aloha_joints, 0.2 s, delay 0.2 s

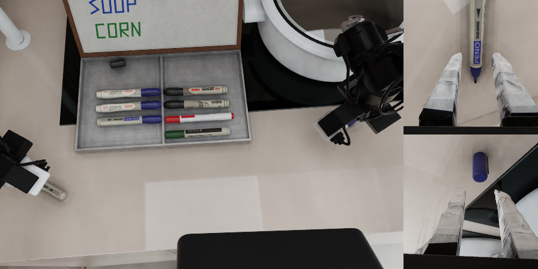R joints 16 116 -86 48 -19 -105, 369 -284 57, 15 -26 -95, 87 50 0, 33. L joints 11 106 -65 48 -9 132, 262 359 51, -7 -13 -99, -87 50 0, 32. Camera 99 39 684, 35 -1 -94, -3 -100 0
[0.189, 1.845, -1.126, 0.839, -0.158, 2.299, 0.32, 0.273, 2.027, -1.505, 0.843, -0.336, -1.829, 0.33]

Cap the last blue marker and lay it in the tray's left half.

[0.196, 1.869, -1.073, 0.760, -0.157, 2.304, 0.33, 0.275, 2.040, -1.432, 0.756, -0.344, -1.836, 0.34]
